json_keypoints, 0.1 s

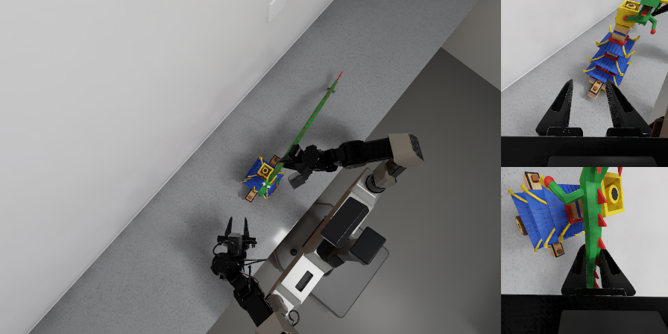R 339 -73 284, 63 42 -65, 76 -16 63, 19. L 320 180 280, 58 -74 -34, -78 -62 2, 45. Camera 294 142 1303, 11 -12 -99, -75 -67 0
{"right": {"points": [262.7, -123.7, 362.0, 323.9, -70.2, 271.6, 353.1, -76.4, 295.9]}, "left": {"points": [250.3, 268.2, 320.9, 294.7, 159.3, 280.2, 345.7, 200.2, 279.1]}}

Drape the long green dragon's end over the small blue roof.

{"right": {"points": [263.2, -123.1, 358.5, 331.1, -71.2, 273.6, 346.3, -74.4, 286.2]}, "left": {"points": [250.4, 268.2, 320.8, 294.6, 159.4, 280.2, 345.6, 200.0, 279.0]}}
